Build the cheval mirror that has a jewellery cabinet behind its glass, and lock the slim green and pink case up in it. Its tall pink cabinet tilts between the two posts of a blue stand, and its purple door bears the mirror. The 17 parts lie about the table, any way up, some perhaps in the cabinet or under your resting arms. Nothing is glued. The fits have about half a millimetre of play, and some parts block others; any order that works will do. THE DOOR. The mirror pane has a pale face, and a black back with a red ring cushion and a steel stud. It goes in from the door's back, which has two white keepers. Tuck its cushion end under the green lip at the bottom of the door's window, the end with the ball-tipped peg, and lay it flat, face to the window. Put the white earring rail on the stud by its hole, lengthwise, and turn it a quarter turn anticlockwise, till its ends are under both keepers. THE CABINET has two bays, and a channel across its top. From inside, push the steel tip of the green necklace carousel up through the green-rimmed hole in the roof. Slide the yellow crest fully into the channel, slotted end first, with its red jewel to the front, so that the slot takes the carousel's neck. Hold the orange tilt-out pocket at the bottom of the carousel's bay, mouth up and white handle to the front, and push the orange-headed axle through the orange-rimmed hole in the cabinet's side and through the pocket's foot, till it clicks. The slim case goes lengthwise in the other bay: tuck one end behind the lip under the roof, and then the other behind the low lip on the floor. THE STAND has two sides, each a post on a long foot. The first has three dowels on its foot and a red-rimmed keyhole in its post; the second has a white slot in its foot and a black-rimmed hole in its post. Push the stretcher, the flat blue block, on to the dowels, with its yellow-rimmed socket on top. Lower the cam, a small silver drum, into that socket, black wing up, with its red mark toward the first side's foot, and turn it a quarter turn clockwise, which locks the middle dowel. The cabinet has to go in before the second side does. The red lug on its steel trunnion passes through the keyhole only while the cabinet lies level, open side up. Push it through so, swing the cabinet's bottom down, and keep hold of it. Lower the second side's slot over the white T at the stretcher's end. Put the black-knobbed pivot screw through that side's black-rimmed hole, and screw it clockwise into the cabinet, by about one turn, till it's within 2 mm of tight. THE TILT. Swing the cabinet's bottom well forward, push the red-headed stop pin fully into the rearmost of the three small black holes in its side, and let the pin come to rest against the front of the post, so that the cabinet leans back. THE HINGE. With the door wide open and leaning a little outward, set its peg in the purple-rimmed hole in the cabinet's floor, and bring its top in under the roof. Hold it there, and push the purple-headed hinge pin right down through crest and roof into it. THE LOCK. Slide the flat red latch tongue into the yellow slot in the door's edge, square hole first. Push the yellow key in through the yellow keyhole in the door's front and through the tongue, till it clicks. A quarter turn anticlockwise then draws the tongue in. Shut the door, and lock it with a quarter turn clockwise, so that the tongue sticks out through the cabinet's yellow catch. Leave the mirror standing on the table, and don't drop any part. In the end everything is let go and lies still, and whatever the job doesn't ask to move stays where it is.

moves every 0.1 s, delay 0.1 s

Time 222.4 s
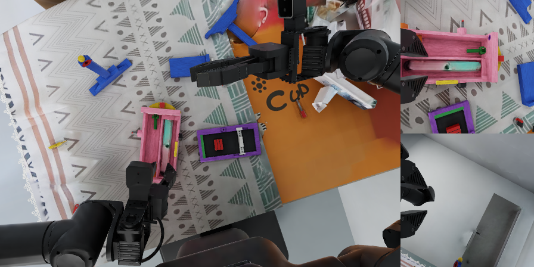C588 R498627276406479473470587540035e621602247 L473685230504593536600499490030e382620191

R507500486
R507499486
R507500486
R506500488
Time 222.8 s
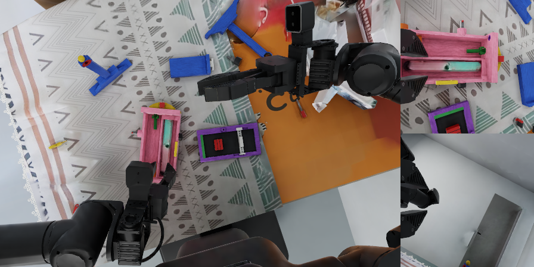C588 R501627271406480474470587540035e625601242 L473685230504593536600499490030e382620191

R505500490
R504500492
R503500493
R503499493
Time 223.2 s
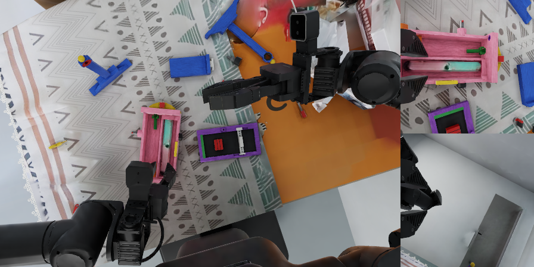C588 R502627267406480474470587540035e627600239 L473685230504593536600499490030e382620191

R503499493
R503500494
R502500496
hold
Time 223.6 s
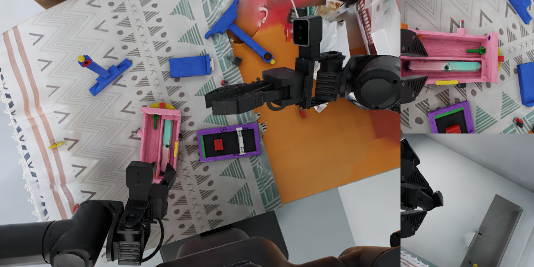C588 R504627265406480474470587540035e628599238 L473685230504593536600499490030e382619192

hold
hold
L502495514499508500500
L504489528499515501500
L500488530502509501500
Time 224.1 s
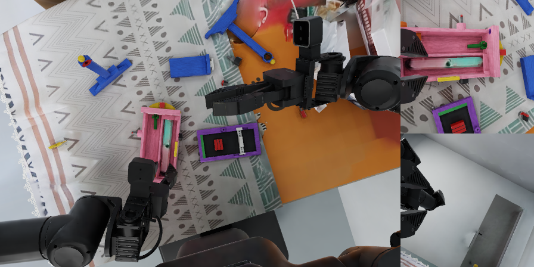C588 R504627265406479473470587540035e628599238 L475684234508594533598499479030e383616194

L501491529502510501507
L505494530499517501507
L503493541501518502524
L502494541501517502521
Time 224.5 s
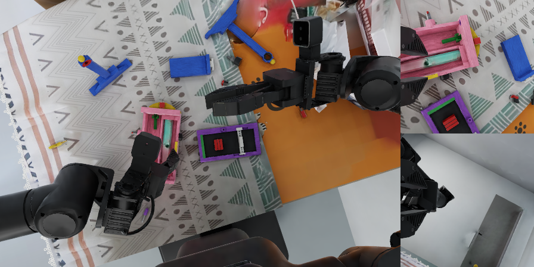C588 R504627265406479473470587540035e628599238 L477681246514594531591500459041e385608203

L502497539500518502531
L503498539500518502522
L503499539500517502514
L503500538499517501505
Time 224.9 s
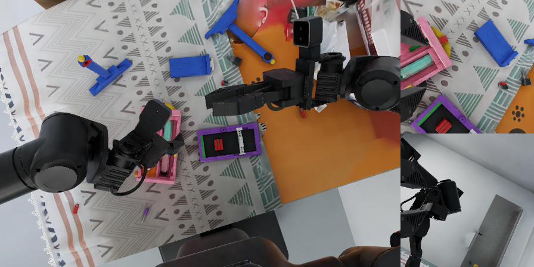C588 R504627265406479473470587540035e628599238 L479681260520595525576502435071e391602214

L503501538499517501500
L503502537499517502500
L504503536499518502500e523502522
L505504535499518501500e522499519
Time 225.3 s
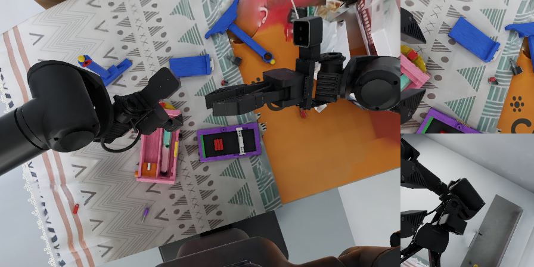C588 R504627265406479473470587540035e628599238 L480683276523596518555503417071e401600224

L506507532498517501500
L504509531498517502500
L500506518499510502500
L498508517499509502500
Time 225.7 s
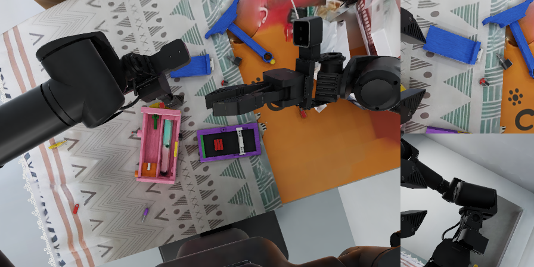C588 R504627265406479473470587540035e628599238 L483685288525596512536502407071e410598231

L501509521499512501500
L499510521499510501500
L497509516499508501500
L498508513499506502500
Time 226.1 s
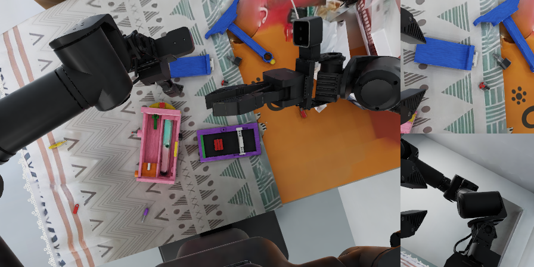C588 R504627265406479473470587540035e628599238 L484688296527596506520501402071e415597234

L499507511499505501500
L500505509500504501500e507509503
L498506506499503501500e505510502
L503504503499503499500
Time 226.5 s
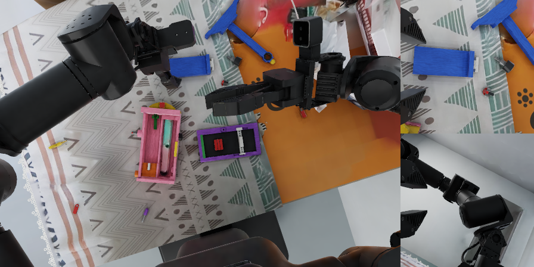C588 R504627265406479473470587540035e628599238 L484691299525597504514501401071e419598236

L500503505500503500500
L499505504499503501500
L500505504499503501500
L499504502
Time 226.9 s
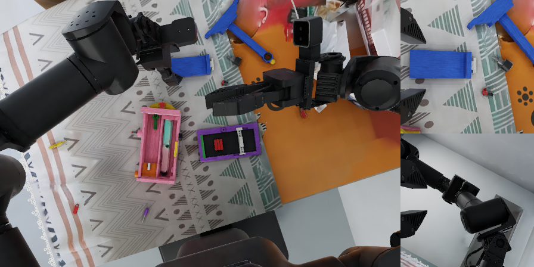C588 R504627265406479473470587540035e628599238 L485692302525597503509501400071e422600237

L498502500
L499501498
L499501498
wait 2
L503513500
L507526501
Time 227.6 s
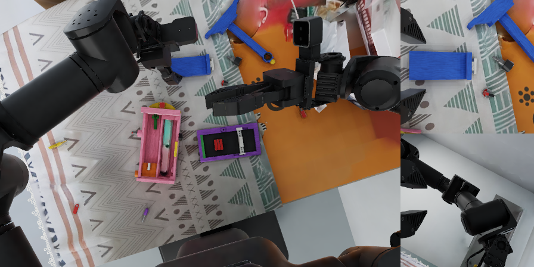C588 R504627265406479473470587540035e628599238 L485693302525597503509501400071e423601237

L507528500
L505522500
L503516501
L503515500e504517499
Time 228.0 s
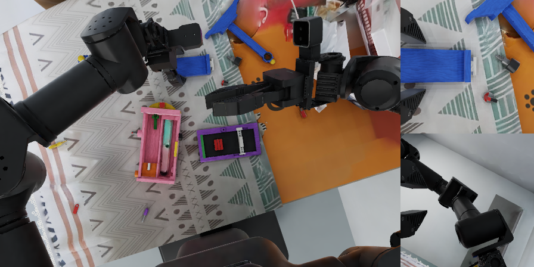C588 R504627265406479473470587540035e628599238 L487703302525597503509500400071e427607238

L501509501e502513498
L504503498
L501499501500500500460
L500499500500500500460
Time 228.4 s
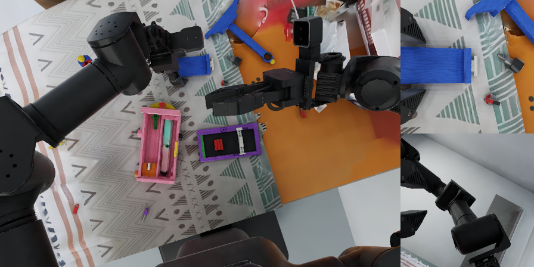C588 R504627265406479473470587540035e628599238 L488705303525597503509501400064e428610238

L500499500500500500460
L500500500500499500460
L500500500500499500460
L500500500500500500460
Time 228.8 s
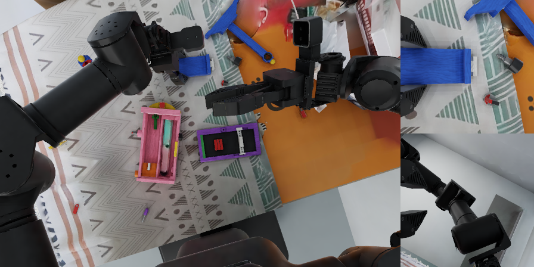C588 R504627265406479473470587540035e628599238 L488705303525597503509500400056e427610238

L500491500
L500483500
L500476502
L500475502
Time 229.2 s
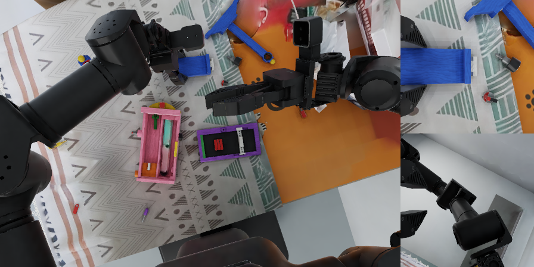C588 R504627265406479473470587540035e628599238 L488700302525597502509500400056e427608238

L501484502
L501493501e498502499
L501498500e498505499
L502499499
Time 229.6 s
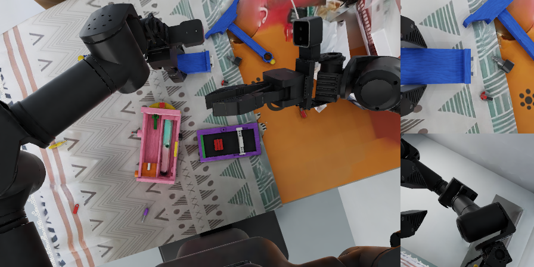C588 R504627265406479473470587540035e628599238 L487697303525597503509501400056e425606238

hold
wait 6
L495493500508501500490
L489488499516503500490
L488483497518504500490
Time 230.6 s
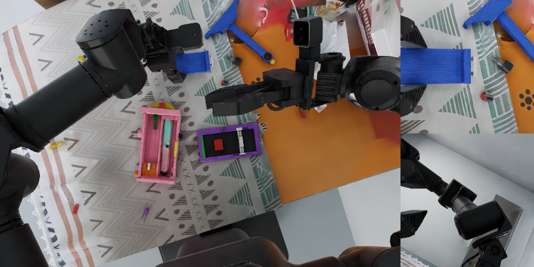C588 R504627265406479473470587540035e628599238 L485694303525596514508512401056e419606235

L491483495518504500490
L492481496518504500490
L492481496518503500490
L492480497519503500490e472504478
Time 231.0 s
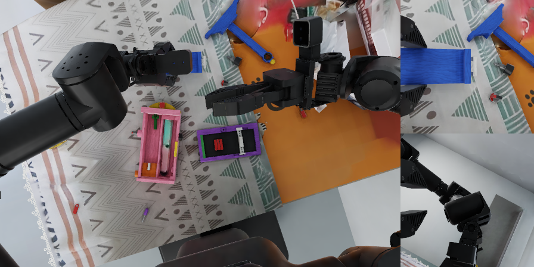C588 R504627265406479473470587540035e628599238 L480687302525589538504538408056e404604226

L492480496518503500490e474506477
L493480494517502500490
L493479494518502501490
L493478493518502501490
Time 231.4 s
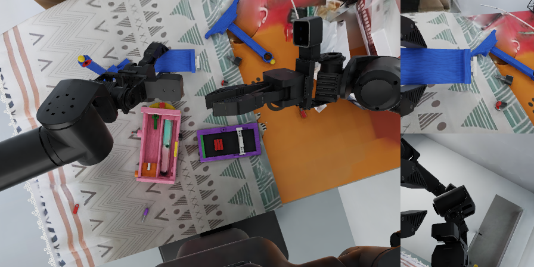C588 R504627265406479473470587540035e628599238 L476678302525576560501562421056e394605217

L492478492518502501490
L492477493518502502490
L492478492517502502490
L493476492518503502490
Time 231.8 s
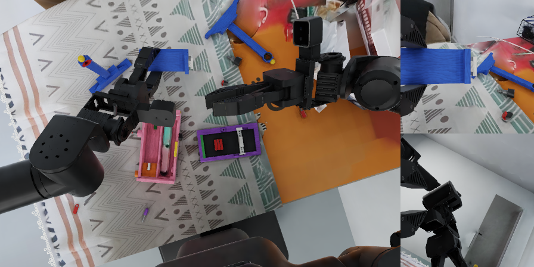C588 R504627265406479473470587540035e628599238 L472668300526558577497580441056e388605209

L492476491518503503490
L493476490517503503490
L494476489517503503490e489504479
L494475489517504503490e490504479
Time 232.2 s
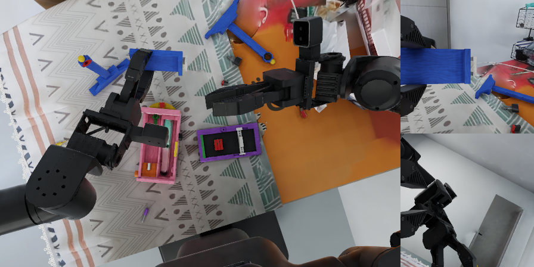C588 R504627265406479473470587540035e628599238 L469656297527536589491593465056e383604200

L495478487516504503490
L496476487517504504490
L496476487517505505490
L496477486516505505490
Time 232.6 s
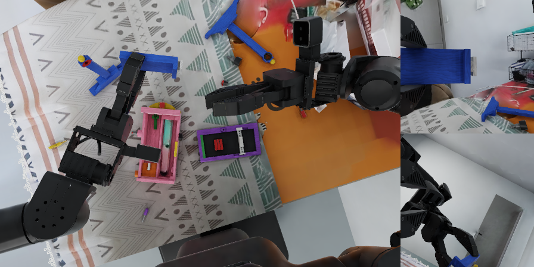C588 R504627265406479473470587540035e628599238 L467645292532514594484598491056e379604192

L497476486515506505490
L499476485515507505490
L498475485516507505490e494501474
L499477485516507505490e495503473
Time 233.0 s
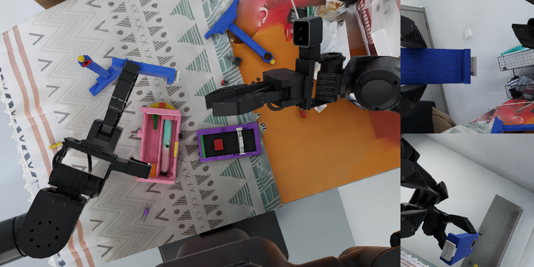C588 R504627265406479473470587540035e628599238 L467634286541494591477596517056e377603183

L498478485515507505490
L498489491508504503490
L498497499
hold
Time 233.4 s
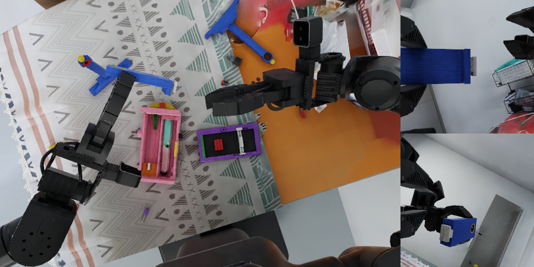C588 R504627265406479473470587540035e628599238 L466628283547485587474592530056e375603176

hold
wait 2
R489503510498499500527
R478506520495497500527
R478505519496497500521
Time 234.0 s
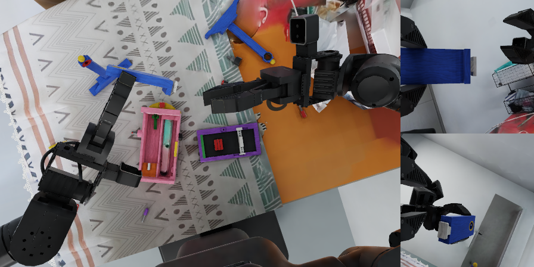C588 R500629269406478473469588536055e625601242 L466628283547484587474592530056e375603176

R478505520497497498517
R477505521497497497511
R477502519499497498507
R487501511
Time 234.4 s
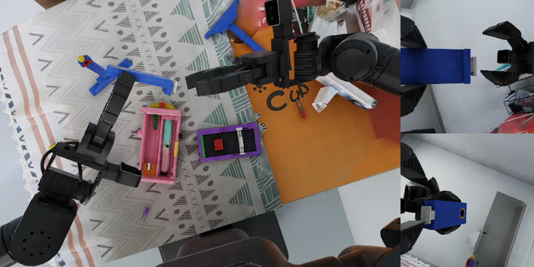C588 R491631276407480470471591531071e617605252 L466628283547484587474592531056e375603176

R489501509500498499500
R489502510499498498500
R488500510500498498500
R490500509
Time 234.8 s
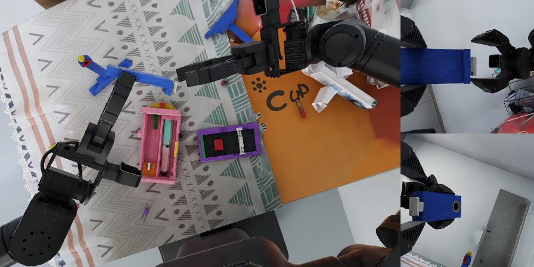C588 R488632280407483468472591530071e612606257 L466628283547484587474592531056e375603176

R492499507500499498500
R493500505
R494499505e494505504
R494500504500499499500
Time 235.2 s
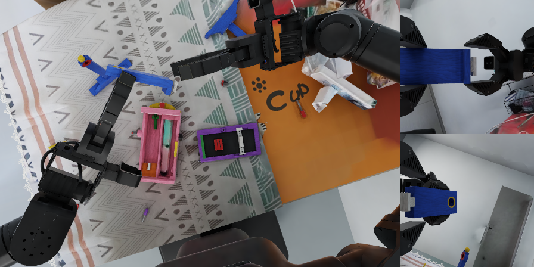C588 R485632282407484467474592529071e609606259 L466628283547484587474592531056e375603176

R494501504
R494500504
R496499502
R498499501
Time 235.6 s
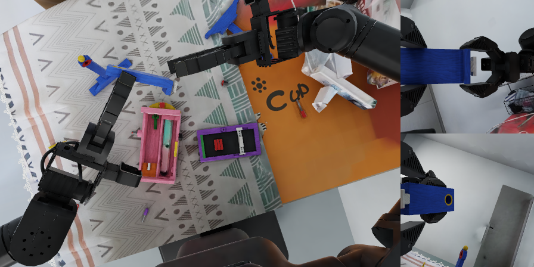C588 R484633283407485466475592529071e607607260 L466628283547484587474592531056e375603176

hold
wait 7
R490498495
R482497491
R481496488501500500500
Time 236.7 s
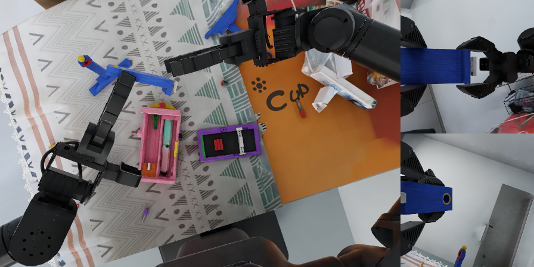C588 R480632282407485467475592529071e607607261 L466628283547484587474592531056e375603176

R490499493
R492498494
R490499495
R490498493
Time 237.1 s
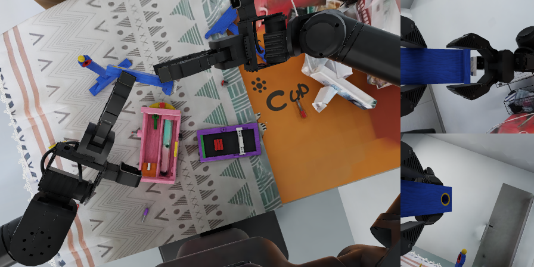C588 R475632280407486467476592530071e605608262 L466628283547484587474592531056e375603176

R492499495
R496500497
R496500497
R494499497
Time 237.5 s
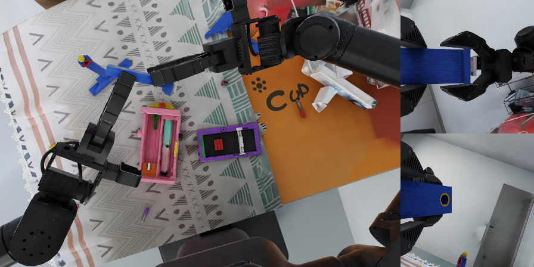C588 R473631279407486467476592530071e604609262 L466628283547484587474592531056e375603176

R493499496
R494499497
R496499498
R498499498
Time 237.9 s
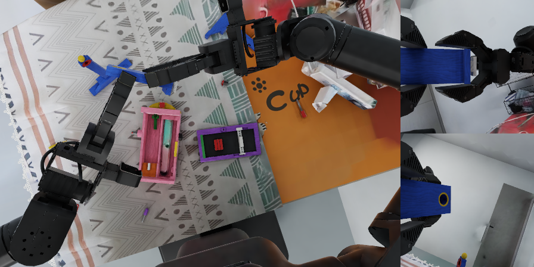C588 R471631278407486467475592530071e603609263 L466628283547484587474592531056e375603176

hold
R500500499500500500460
R500500500500500500460
R500500500500500500460
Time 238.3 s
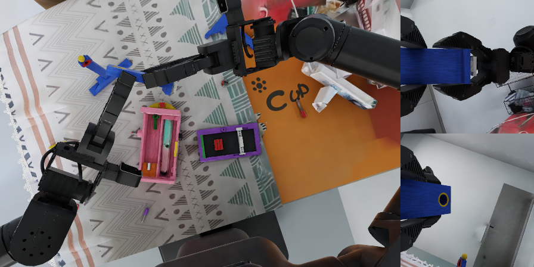C588 R471631278407486467476592530056e603609263 L466628283547484587474592531056e375603176

R500500499500500500460
R500500499500500500460
R500500499500500500460
hold
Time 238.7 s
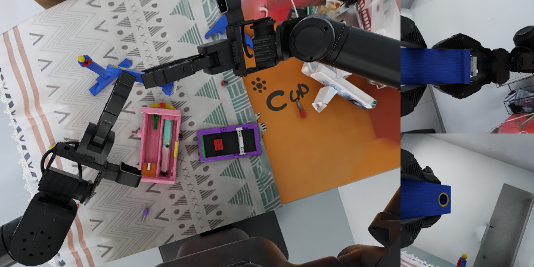C588 R471631278407486467476592530056e603609263 L466628283547484587474592531056e375603176

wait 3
L500500500500500500514
L500500500500500500513
L500500500500500500511
L500500500500500500505
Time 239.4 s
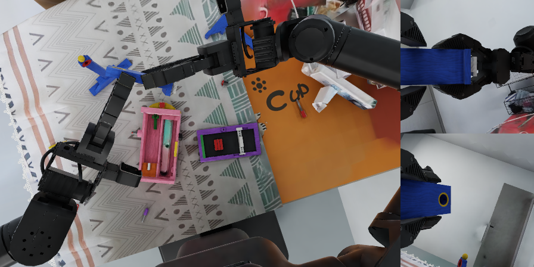C588 R471631278407486467476592530056e603609263 L466628283547484587474592531067e375603176

hold
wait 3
L495502490
L490504482
L492505487
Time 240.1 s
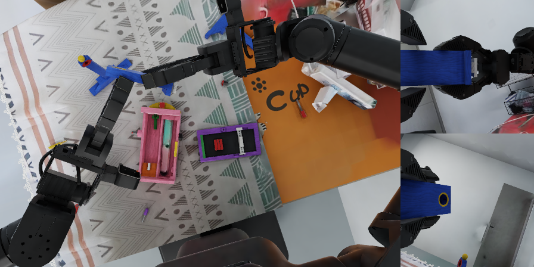C588 R471631278407486467476592530056e603609263 L464628279547484587474591531068e375603172

L494503489
L494502486
L493504487
L495503490
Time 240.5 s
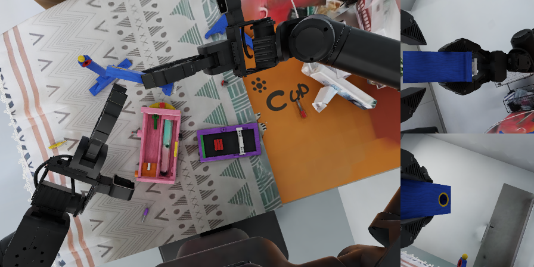C588 R471631278407486467476592530056e603609263 L462629274547484587474591531068e375604163

L496502492
L497502493
L497502493
L497502493
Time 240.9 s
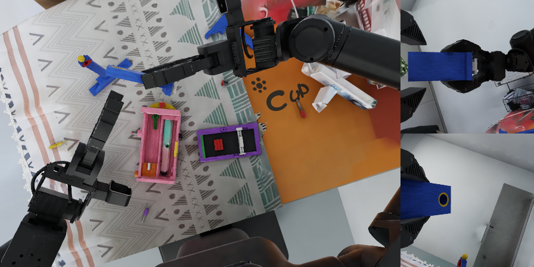C588 R471631278407486467476592530056e603609263 L460630272547484587474591531068e375605157

L497502494
L498501495
L499501496
hold
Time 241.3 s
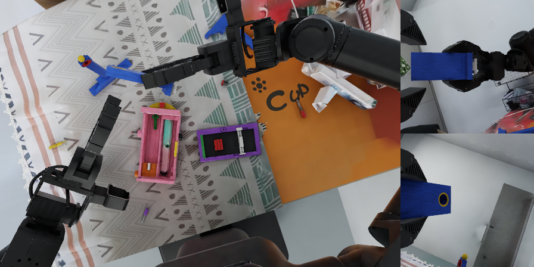C588 R471631278407486467476592530056e603609263 L459630270547484587474591531068e376605154

hold
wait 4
R507511507507499499490
R513521514515498498490
R515525519517498497490
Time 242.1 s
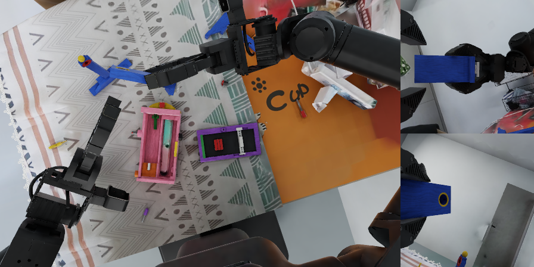C588 R474636280407491464476589540056e603609263 L459630270547484587474592531068e376605153

R515524519518498497490
R515525519518499497490
R515524518517499498490
R516525518517498498490
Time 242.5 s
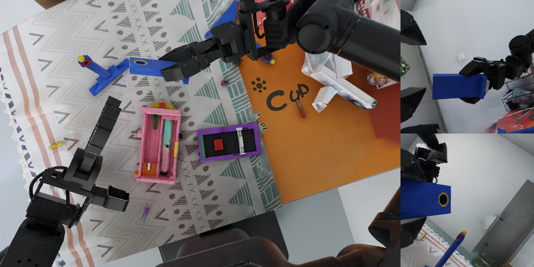C588 R480646287408505460478576561056e603608263 L459630270547484587474592531068e376605153

R516525519518498497490
R515525519518498497490
R515524518518498498490e501508497
R515525518517498498490e501509497
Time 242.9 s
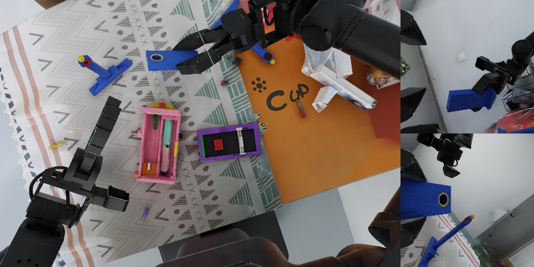C588 R487657294411520460478558578056e603609263 L459630270547484587474592531068e376605153

R515525517517499498490
R515524518518499498490
R516525518517498497490
R518527518517498497490
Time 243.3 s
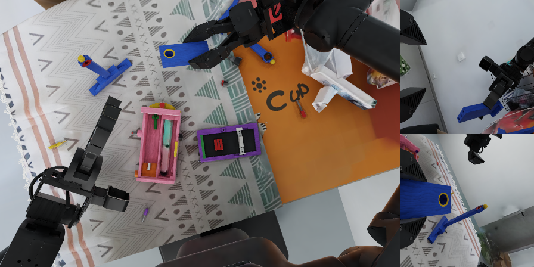C588 R494667302413533464477537590056e603612262 L459630270547484587474592531068e376605153

R516526517518498498490
R514525515516498498490
R511521513513499498490
R509516511510499498490
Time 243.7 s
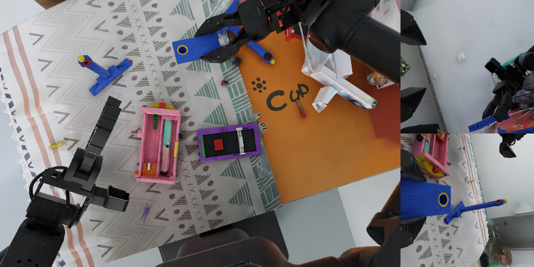C588 R500677308415544471475516596056e603614262 L459630270547484587474592531068e376605153

R505509506505500499490
R503507505505500500490e500507497
R504508505506499500490
R504507506505500500490
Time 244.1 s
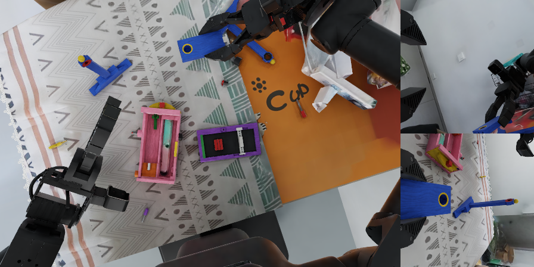C588 R502681311416547474474508596056e603615261 L459630270547484587474592531068e376605153

R502505505505500500490
R501503504504500500490
R502504504504499500490
R502504504504499500490
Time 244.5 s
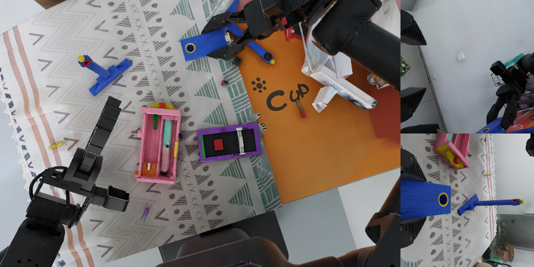C588 R504683312417550476474502596056e602616261 L459630270547484587474592531068e376605153

R502505504503500500490
R501503503
hold
hold
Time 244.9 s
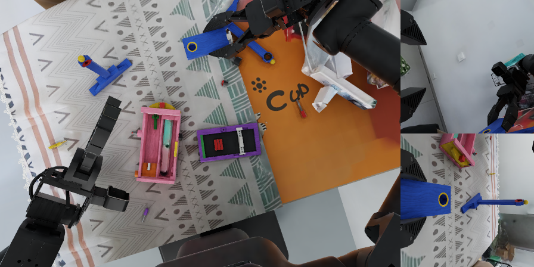C588 R505685313417550477474500596056e602617261 L459630270547484587474592531068e376605153

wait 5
L496507504494498505500
L492514508488496511500
L490511511487495513494
L491510511488495512494
